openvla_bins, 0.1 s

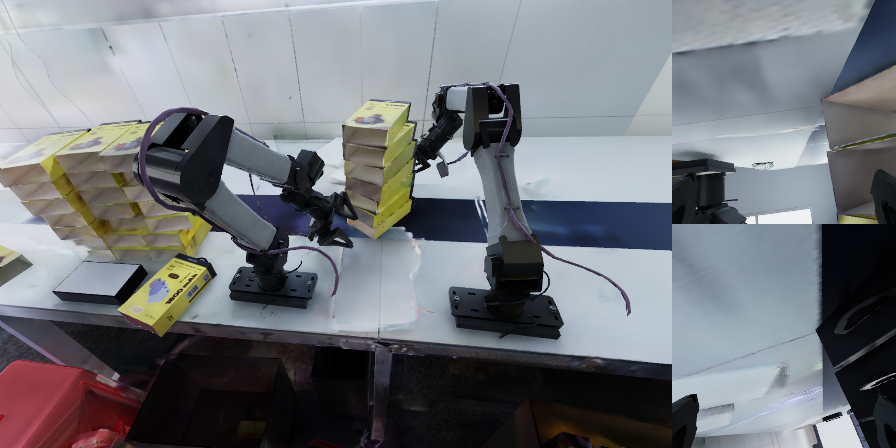R 235 -175 938, -54 65 53, -33 41 -85, 90. L 38 15 752, 76 52 38, 16 -73 66, 90. Camera 572, -8 -76 -65

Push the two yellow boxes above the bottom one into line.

132 133 126 133 130 128 255 128 129 129 128 128 129 255
